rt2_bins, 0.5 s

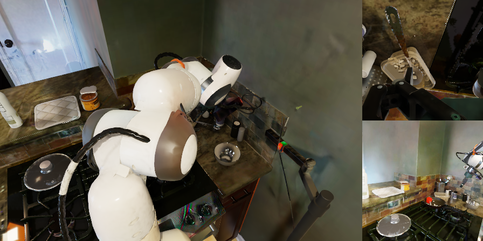R 444 -450 229, 38 4 -93, -20 98 -3, 88. Camera -199 5 893, 66 -36 -66, -49 -87 -1

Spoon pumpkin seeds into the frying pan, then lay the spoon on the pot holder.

0 148 88 114 135 119 138 0
